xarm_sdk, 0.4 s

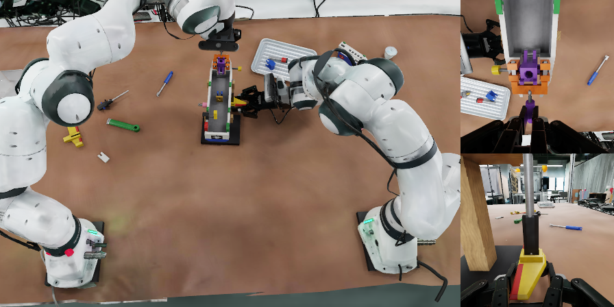R 506 -33 42, 5 97 -22, 100 -6 0, 48. L 583 10 291, 25 -2 -97, 8 100 0, 12. Camera -271 20 1221, 43 -2 -90, -4 -100 0
right.set_servo_cartesian([506.3, -33.1, 42.4, -179.2, -77.0, 86.1])
right.set_gripper_position(461)
left.set_servo_cartesian([583.4, 9.8, 291.0, 179.8, 14.7, 175.6])
left.set_gripper_position(117)

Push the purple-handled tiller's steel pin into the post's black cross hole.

right.set_servo_cartesian([516.7, 1.4, 38.3, -175.1, -75.4, 80.6])
right.set_gripper_position(79)
left.set_servo_cartesian([583.2, 9.8, 291.0, 179.8, 14.8, 175.6])
left.set_gripper_position(0)
